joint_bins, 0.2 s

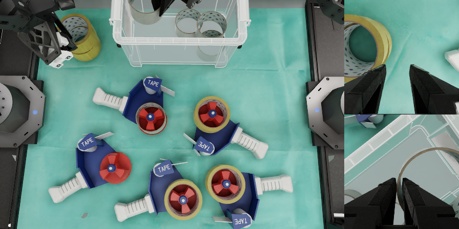R joints -32 37 -40 27 90 -82, 198 37 198, -37 30 -88, 62 78 1, 2. L joints 35 -31 48 -2 51 6, 145 251 153, 20 -31 -93, -87 -50 -2, 24. Camera -133 3 687, 19 1 -98, 1 -100 -1

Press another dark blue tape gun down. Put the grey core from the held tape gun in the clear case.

127 139 129 129 125 108 0 138 140 127 126 121 134 101
